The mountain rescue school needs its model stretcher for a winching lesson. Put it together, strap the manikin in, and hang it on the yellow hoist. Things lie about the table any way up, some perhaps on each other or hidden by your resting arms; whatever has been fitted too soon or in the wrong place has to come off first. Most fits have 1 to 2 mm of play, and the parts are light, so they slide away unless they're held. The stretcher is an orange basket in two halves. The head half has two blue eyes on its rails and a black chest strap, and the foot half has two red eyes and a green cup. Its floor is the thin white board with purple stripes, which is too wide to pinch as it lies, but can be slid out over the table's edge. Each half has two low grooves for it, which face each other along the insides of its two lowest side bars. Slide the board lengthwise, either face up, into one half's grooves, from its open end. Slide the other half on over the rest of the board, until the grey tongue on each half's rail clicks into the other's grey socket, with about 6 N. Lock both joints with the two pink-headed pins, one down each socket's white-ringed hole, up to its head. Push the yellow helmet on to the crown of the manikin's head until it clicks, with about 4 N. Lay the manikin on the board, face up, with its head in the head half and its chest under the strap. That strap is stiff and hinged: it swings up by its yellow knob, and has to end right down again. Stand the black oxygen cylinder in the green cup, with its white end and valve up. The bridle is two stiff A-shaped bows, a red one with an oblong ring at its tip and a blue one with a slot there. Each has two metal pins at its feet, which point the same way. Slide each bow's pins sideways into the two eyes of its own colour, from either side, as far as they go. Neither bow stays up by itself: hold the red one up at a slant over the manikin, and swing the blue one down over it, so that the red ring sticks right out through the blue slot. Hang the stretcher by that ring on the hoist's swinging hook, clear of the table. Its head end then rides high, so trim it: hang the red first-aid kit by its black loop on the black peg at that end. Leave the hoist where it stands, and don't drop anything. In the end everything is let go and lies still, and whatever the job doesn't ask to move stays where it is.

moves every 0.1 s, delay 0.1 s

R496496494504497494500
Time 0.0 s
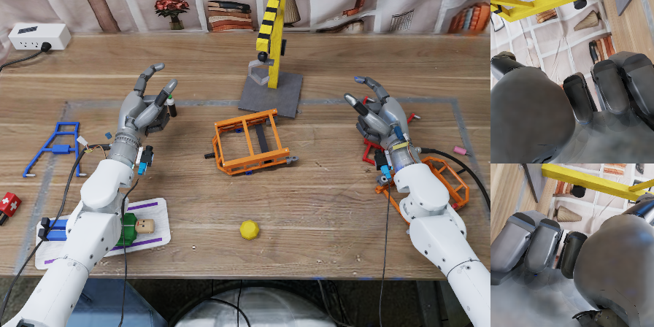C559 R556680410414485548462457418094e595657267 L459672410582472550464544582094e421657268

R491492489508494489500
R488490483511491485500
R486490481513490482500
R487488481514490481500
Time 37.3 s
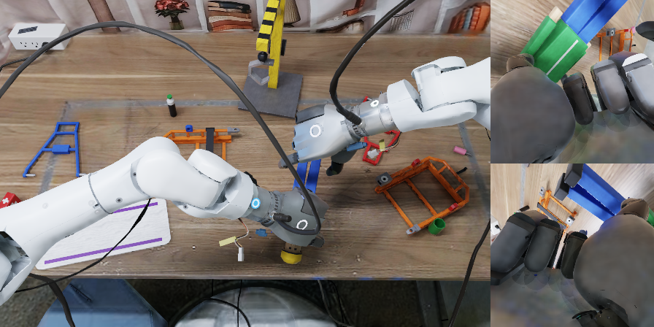C559 R530673359506597524597499478064e614625294 L524691336511586549598500478052e411633296

R500515503e502497499
R501514502e504495499
R503508502
R501506502
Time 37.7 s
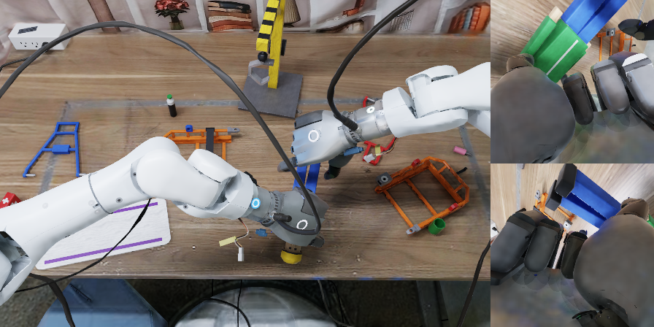C559 R530679360506597523597499478064e613626294 L524691336511586549598500478052e411633296

R501507502
R500508501e503496499
R500508500e504494499
R502507501
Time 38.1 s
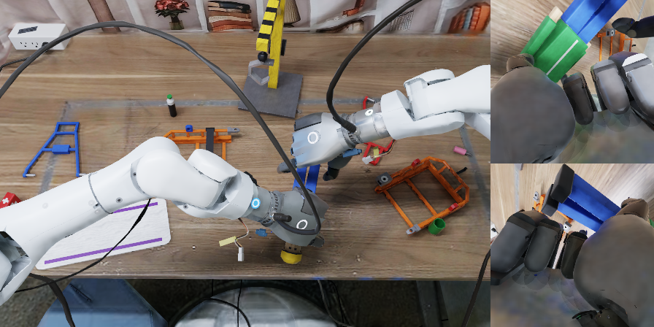C559 R530681361506597523597500478064e613625294 L524691336511586549598500478052e411633296

R500504500500501500487
R499502499500501500487
R499502498500501500460
R500501498499500500460e503496500
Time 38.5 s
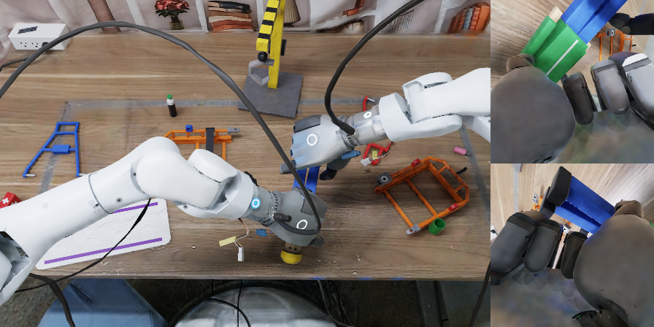C559 R530683361506597523597499477046e614625294 L523691336511586549598500478052e411633296

R500501499499500500461e503495500
R500500500500500500461
R500500499500500500461
hold
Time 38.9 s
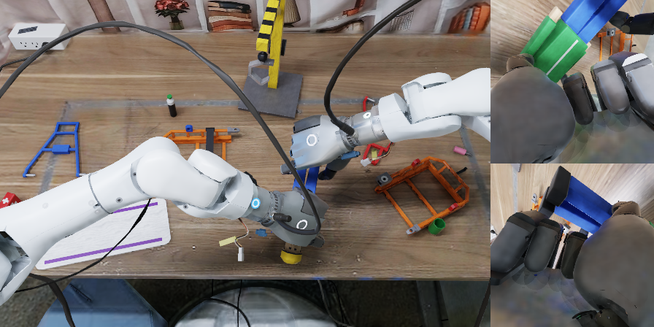C559 R530683361506597523597499477042e614624294 L523691336511586549598500478052e411633296

hold
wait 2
L499500500500500500524
L499500500500500500524
L499500500500500500519
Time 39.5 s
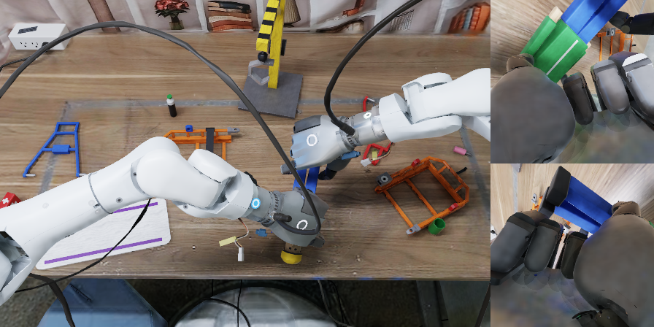C559 R530683361506597523597499477042e615624294 L524691336511586549598500478060e411633296

hold
hold
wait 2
R503504507498507503490 L499491494
R505508513497514505490 L498482489
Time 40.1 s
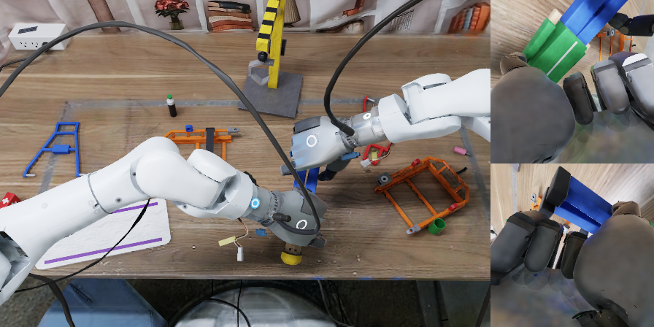C559 R530683361506597522597500476042e615624293 L523691336511586549598500478070e410632295

R510515519495520506490 L492479490498498497500
R510518520494522507490 L485481493497495494500
R511519521494524507490 L473494500494489490500
R511519521494524507490 L467506503490486486500
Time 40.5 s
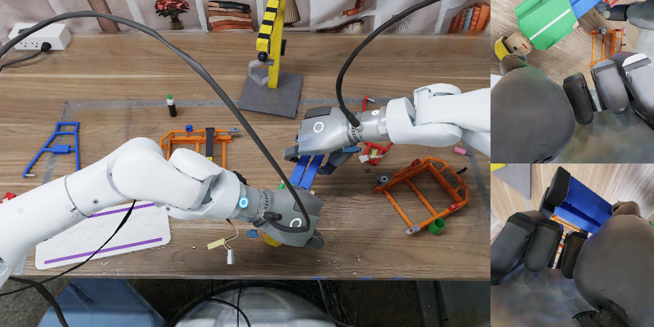C559 R533687369501599515587506450042e616627289 L520683332515587547598492483070e404630290

R511520520493523507490 L460515506489483485500
R510519520493523507490 L459516505488483485500
R509519520494523507490 L458517503488483486500
R508518520494524508490 L459517504487482487500
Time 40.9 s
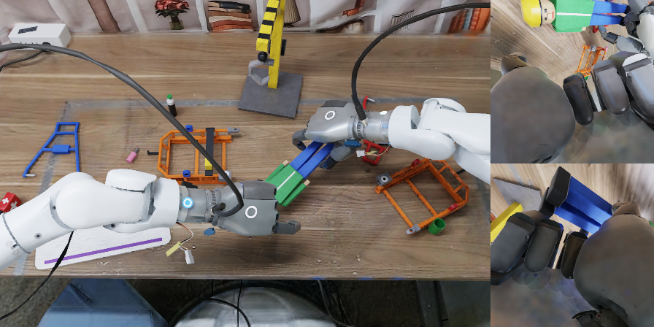C559 R537694378495600507565509424042e615633284 L507684335527588539594468507070e390625273

R508519520493524508490 L460517504487481488500
R508519520493523508490 L461517504487481488500
R508518520494523508490 L461516503487481489500e491489474
R509518520494523507490 L461517503487481490500e493490477
